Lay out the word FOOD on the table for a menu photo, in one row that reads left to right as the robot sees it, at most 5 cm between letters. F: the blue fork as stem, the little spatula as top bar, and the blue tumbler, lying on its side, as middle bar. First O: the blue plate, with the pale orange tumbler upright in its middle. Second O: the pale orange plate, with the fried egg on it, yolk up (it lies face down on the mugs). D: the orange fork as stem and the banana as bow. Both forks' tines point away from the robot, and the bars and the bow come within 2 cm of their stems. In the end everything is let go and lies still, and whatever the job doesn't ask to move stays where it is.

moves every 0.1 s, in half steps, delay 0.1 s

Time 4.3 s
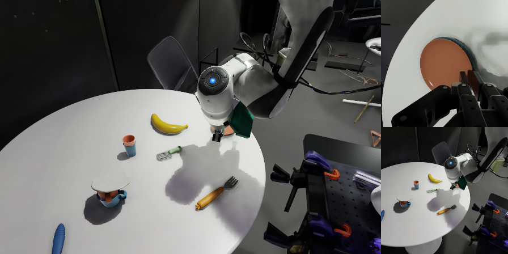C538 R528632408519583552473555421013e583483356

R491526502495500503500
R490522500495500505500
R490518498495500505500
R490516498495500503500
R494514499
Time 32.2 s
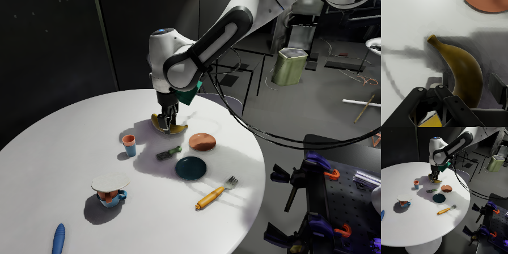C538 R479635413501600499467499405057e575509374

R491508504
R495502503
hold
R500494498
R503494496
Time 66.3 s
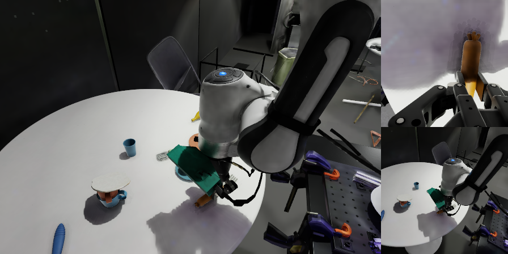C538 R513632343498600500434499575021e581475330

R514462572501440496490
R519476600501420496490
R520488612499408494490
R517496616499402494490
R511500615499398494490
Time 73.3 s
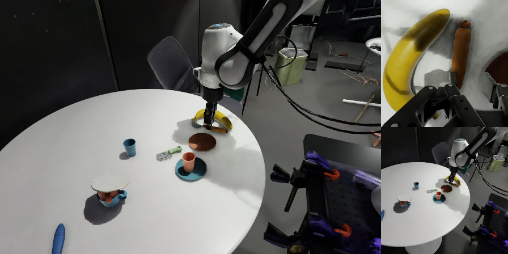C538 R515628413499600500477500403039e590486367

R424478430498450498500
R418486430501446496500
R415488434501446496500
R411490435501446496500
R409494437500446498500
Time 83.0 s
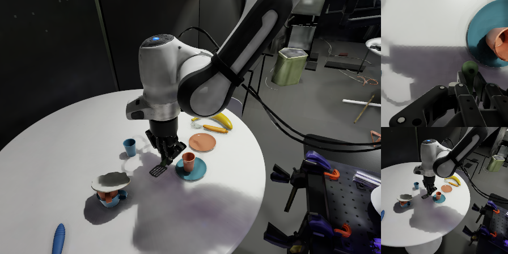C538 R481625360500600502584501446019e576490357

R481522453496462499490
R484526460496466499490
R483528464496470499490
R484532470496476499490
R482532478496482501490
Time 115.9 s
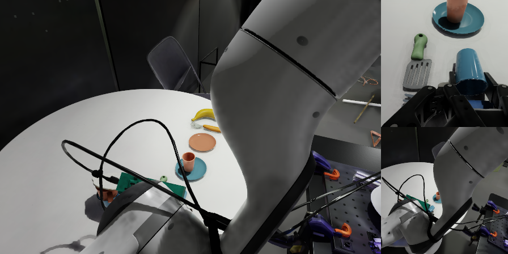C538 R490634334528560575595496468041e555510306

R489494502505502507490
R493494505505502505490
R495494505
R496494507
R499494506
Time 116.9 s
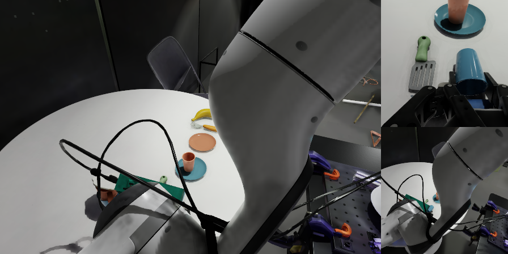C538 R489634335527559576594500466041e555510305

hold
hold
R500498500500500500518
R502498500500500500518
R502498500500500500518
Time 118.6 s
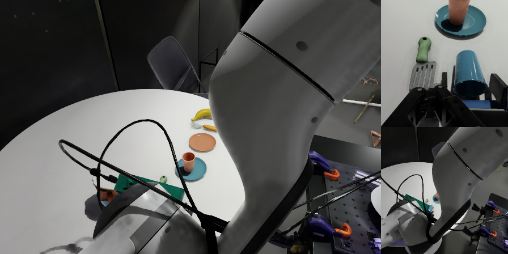C538 R489633335527558577594500467059e555510305

R488432461
R483418454500500508468
R480414449503502517468
R478432459507504536470
R477450471511508555479
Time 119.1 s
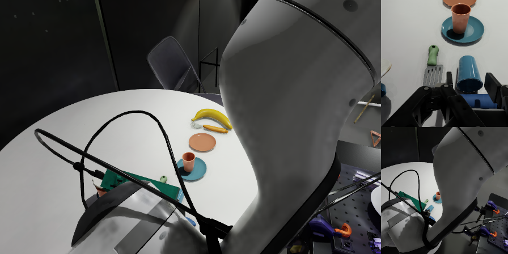C538 R484620327522558579594510467038e558505302

R476468489516508573488
R474482499516506583500
R475490503510506590500
R477490503506504593500
R477488502499504594500
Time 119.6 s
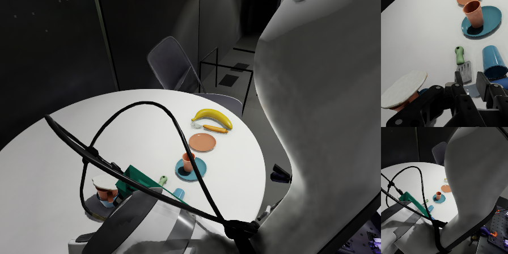C538 R475615326493552585570564467026e563499297

R477484502495502595500
R478484500489500594500
R478484500485498593500
R480488498481498586500
R482490496478496579500
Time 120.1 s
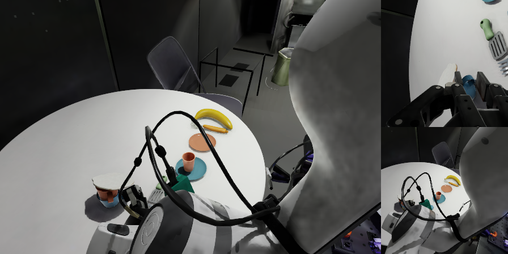C538 R468612326466542584525590466026e567496293

R490492498478496559500
R496494497481496543500
R504498499485498523500
R507498497490498510500
R509500498493498503500
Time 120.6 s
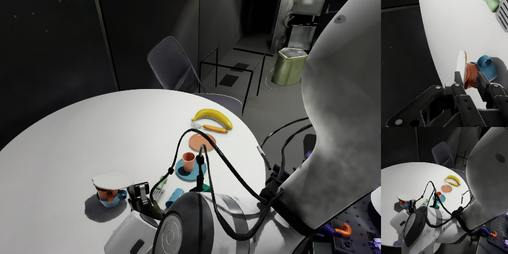C538 R465611326453536581499591459026e569495292

R509502498494498499500
R510502500494496499500
R510502500495496497500
R510500502
R506500499
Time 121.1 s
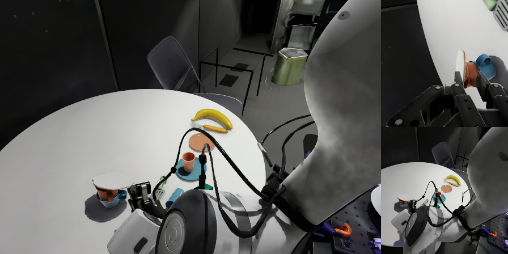C538 R466611326452538580499590457026e569494292

R504500499
hold
hold
hold
hold
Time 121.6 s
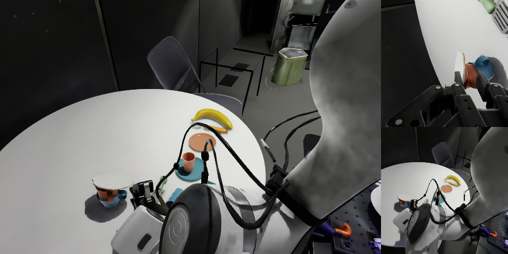C538 R466611326452539579500590456026e570493292

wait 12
R493504507
R487508514
R480514527
R474520538
R471524541
R474524540
R478520530
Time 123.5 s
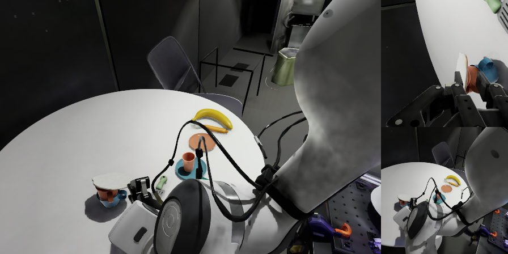C538 R463613331452538579500590457026e568495293

R481518525
R482516519
R484514519
R484514519
R487512516
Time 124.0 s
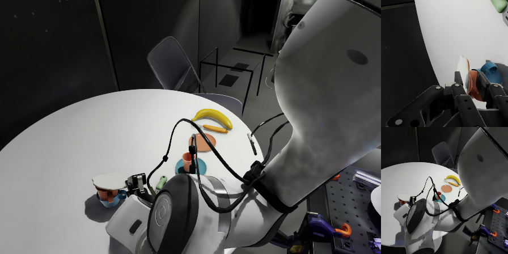C538 R461615334452538579501590457026e565497294

R487512516
R489512516
R489510514
R492508511
R494506507
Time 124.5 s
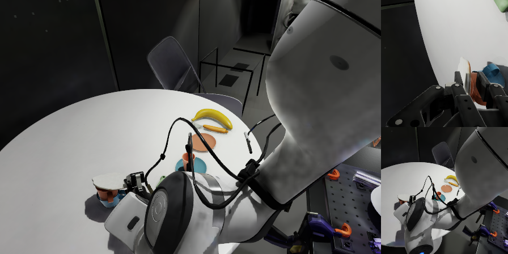C538 R460616336452538579501590457026e564498295

R495506505
R495506505
R495506505
R497504505
hold
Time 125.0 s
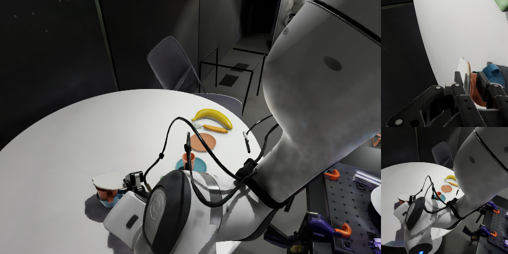C538 R459617336452539579501590456026e564499295

hold
hold
hold
hold
R500498498502502500474
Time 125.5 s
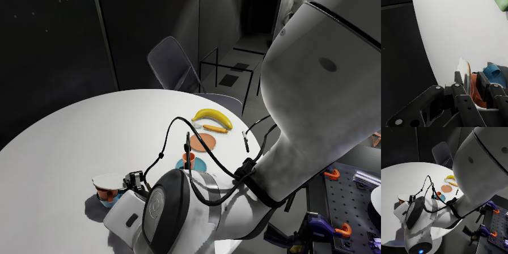C538 R459617337452539579500590456025e564499295

R500498498502502500474
R502500498502502500476
R502500498502502500486
R504498499502502500493
R502498498502502500493
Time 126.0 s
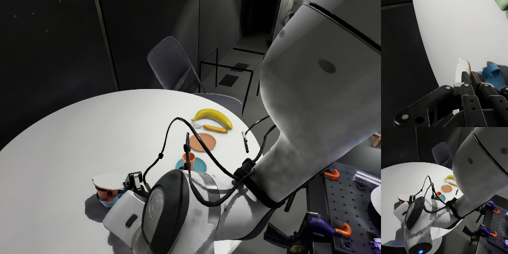C538 R459617336452538579500590456007e564499295

R504498499502502500493
hold
hold
hold
hold
hold
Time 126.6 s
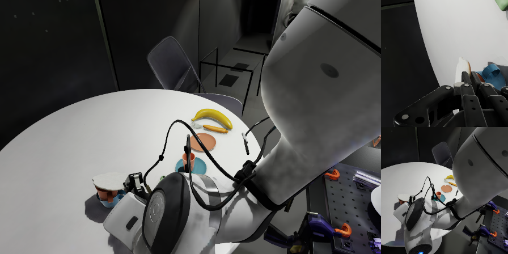C538 R459617336452537580500590457007e564499295

hold
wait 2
R500492500
R500484500
R500458502
R502436502
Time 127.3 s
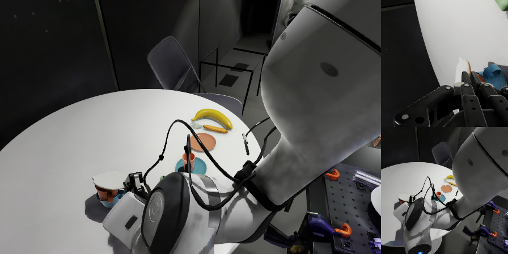C538 R459615336453537580498590457007e565497295

R508408510499498494493
R519390518502498488493
R536396536508500469493
R547410548513500454493
R556440558520500433493
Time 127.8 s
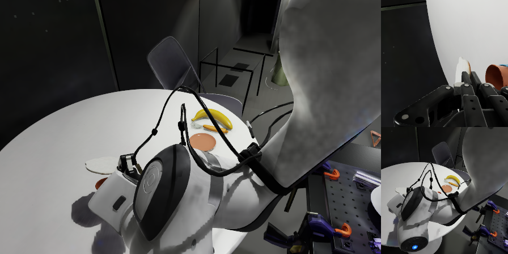C538 R459600339457537582506592461007e568491298

R558464565523498419493
R558480565521496408493
R555488562519496404493
R549488561514494401493
R541486557510494400493
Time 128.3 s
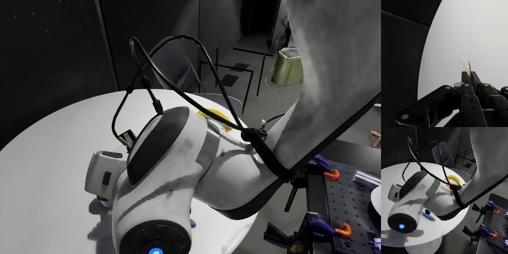C538 R470596353483543588560576475007e570487304

R535484558506492401493
R533486560501492402493
R531490559496492401493
R528492561491492402493
R527496560487492403493
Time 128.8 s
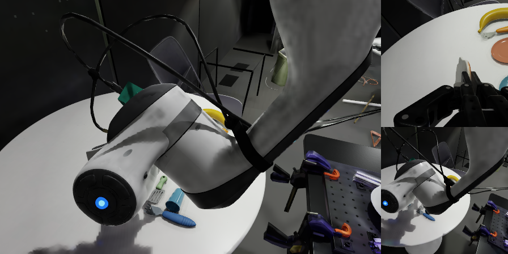C538 R478593363506546589592532477007e568488308

R525496560483492403493
R525498560479492404493
R522498562474494405493
R522498562470494408493
R520498561465494409493
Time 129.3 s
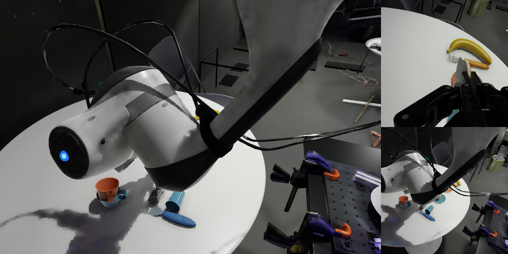C538 R486591374532544584593469481007e563493314

R520498563461496412493
R520498563456496414493
R520498563452498417493
R520498563447498418493
R518504561446500424493
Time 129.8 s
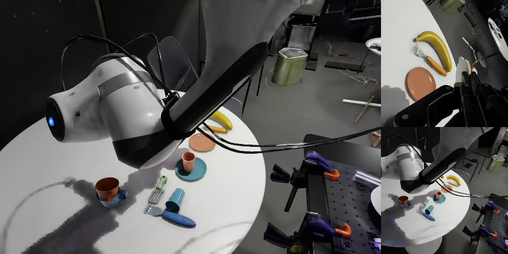C538 R494589385556540573560420497007e557502322

R518512561445500430493
R513542556454502446493
R512570553463502460493
R507602544478502477493
R505622538488500487493
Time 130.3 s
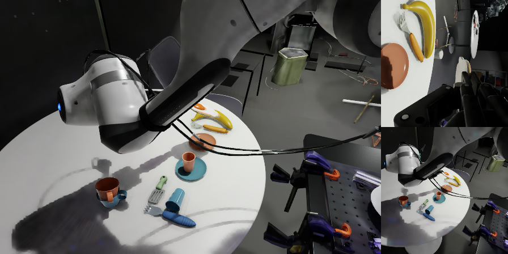C538 R499596395570536562530407521007e552514329

R500616529493500494493
R493604523
R486582520
R481566514497498505493
R481554514498498508493
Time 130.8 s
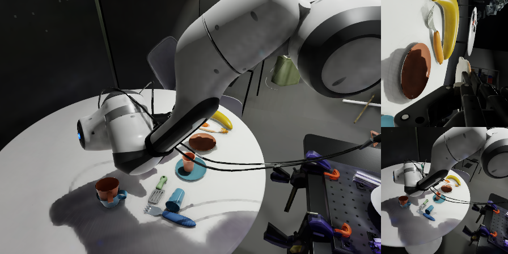C538 R502615397572533561524406523007e549528332

R481548513498498508493
R483542513498500508493
R485538513498500508493
R485530513500500508493
R487524514500500508493
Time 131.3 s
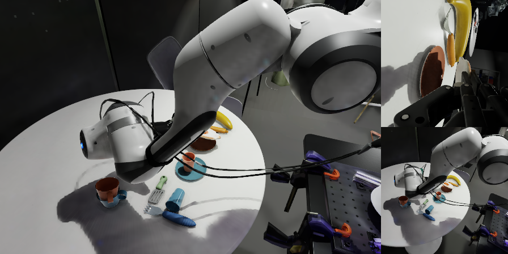C538 R501621397572533561524406523007e548533332

R487518514500500508493
R487514512498500508493
R487510512499500506493
R489510512499500506493
R489510512499500506493
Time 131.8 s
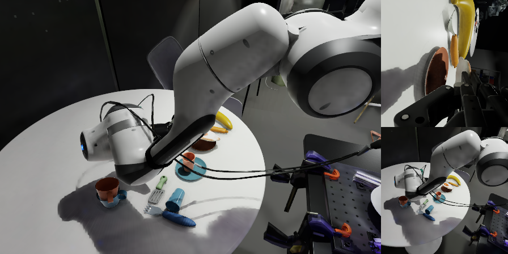C538 R500622397572534561525406523007e548534332

R491508513
R492508511
R494506509
R495504505
hold
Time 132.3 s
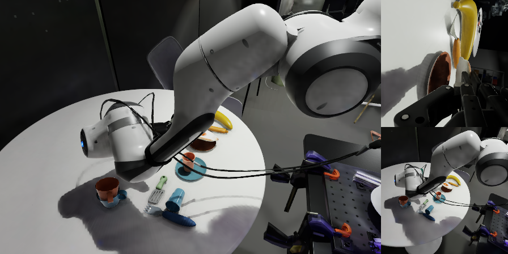C538 R499623399571536560527407524007e548535333

hold
hold
hold
hold
hold
R500498500502498500519
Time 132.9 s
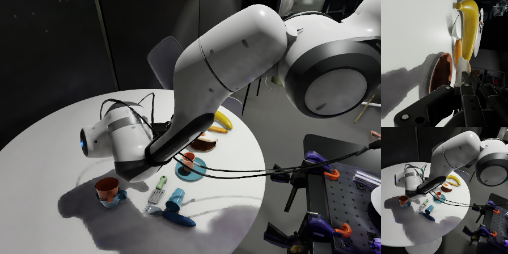C538 R499623399571536560527407524007e548535333

R500498500502498500519
R502498500502498500519
R502496500502498498510
R502496500
R504496501
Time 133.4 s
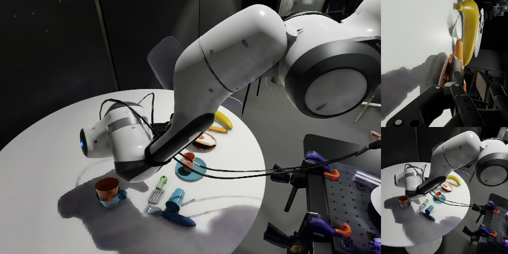C538 R499623398571536560528407524026e548535333

R504496501
R504496503
R502496502
R502494502
R500494502
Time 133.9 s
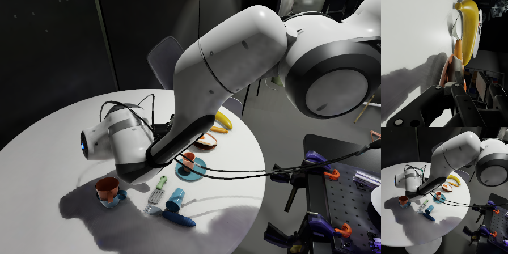C538 R499623398571535561527406523026e548535333

R500496502
R500498500497500504500
R500500500495500505500
R502504500489500512500
R502510500484502517500
R506516499479504522500
R509520494472504527500
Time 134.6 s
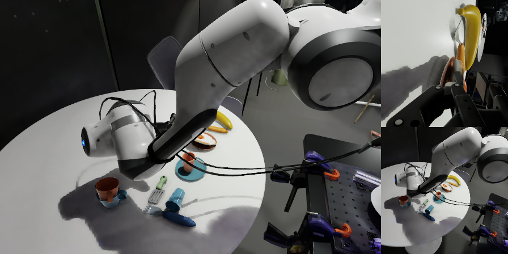C538 R498625400566543561533410528026e549529335

R509522486472506527500
R509520477472506527500
R502514470478506520500
R497512465481506514500
R495510466486506509500
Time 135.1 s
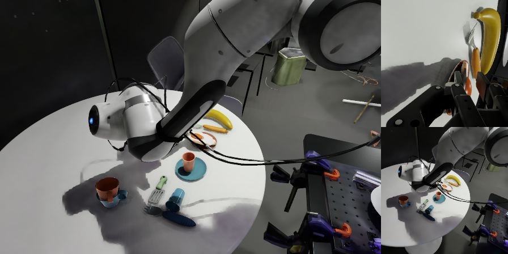C538 R497627400560557556543418537026e551520338

R492510468488506508500
R489510471491506506500
R487510475491506504500
R486508477493506505500
R486506479493506503500
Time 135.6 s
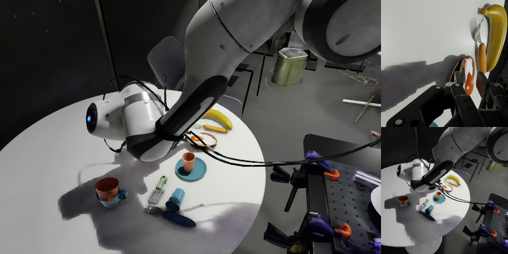C538 R496627396559559555544419539026e552519338

R484506480493506503500
R487506483493506503500
R489506485493506503500
R493508486494506501500
R495508487494506501500
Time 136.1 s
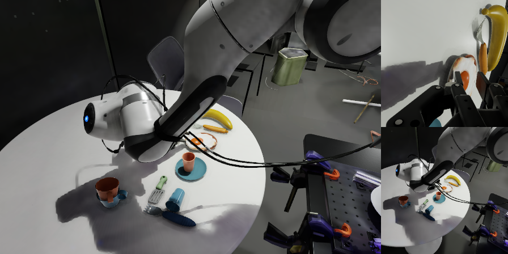C538 R495627396559560555545420539026e552519338

R495508487494506501500
R495508487494506501500
R494506491496506501500
R495506495
R498506500
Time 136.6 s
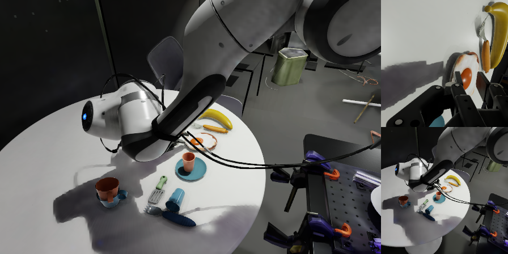C538 R494627394559561552547421540026e552519338

R500508502
R502506502
hold
hold
hold
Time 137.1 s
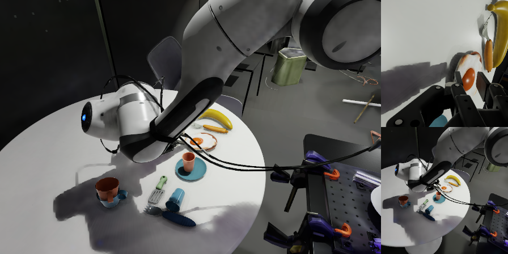C538 R494628394560561552547421539026e551521338

R500496500
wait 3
R498492498
R496488497
R491472492
R488456489
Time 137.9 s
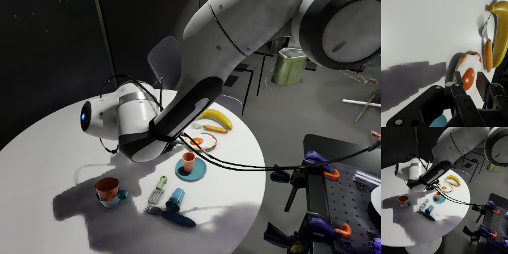C538 R493627394560561551547421540026e551520338

R486430487500500500540
R487406485500500500540
R490380488500498500540
R494364489500498500540
R500364490500500500540
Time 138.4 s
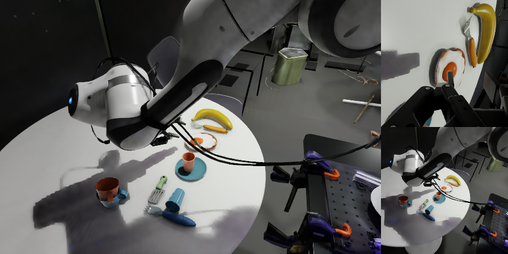C538 R490609392560561551546421540058e553514337

R506372491500500500535
R510404492500500500526
R511432494500498500518
R513466495500498500509
R513486495
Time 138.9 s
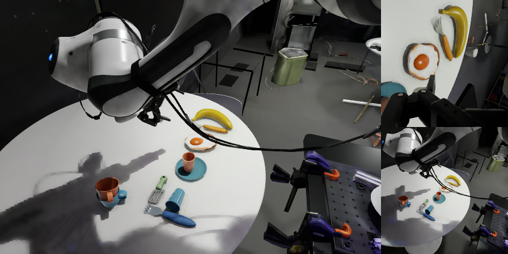C538 R489593392560562551547421540088e556506336

R513496495
R513498495
R511498494
R509496494
R507494495
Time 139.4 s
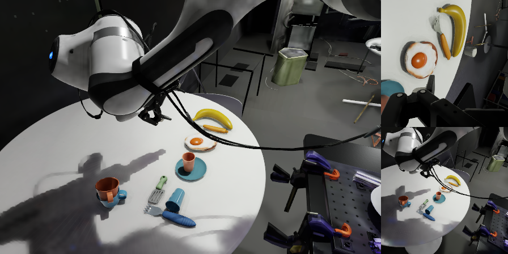C538 R491593392560561551546421541088e557505335

R505496497
hold
hold
R497504504
R497504504
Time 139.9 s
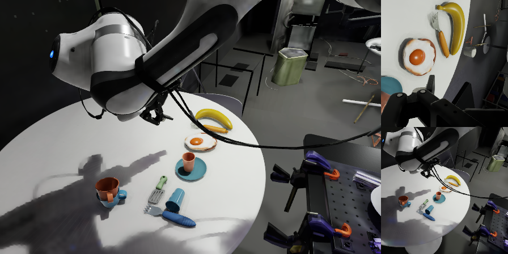C538 R491592391560562551546421541088e558503335

R497504504
R497502504
hold
hold
hold
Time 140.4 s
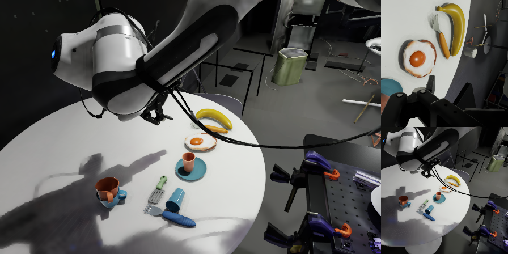C538 R491593392559562552547421540088e558503335

hold
hold
hold
hold
hold
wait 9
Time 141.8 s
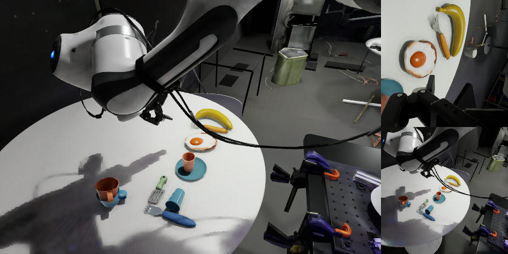C538 R491593392559562552547421540088e557503335

done
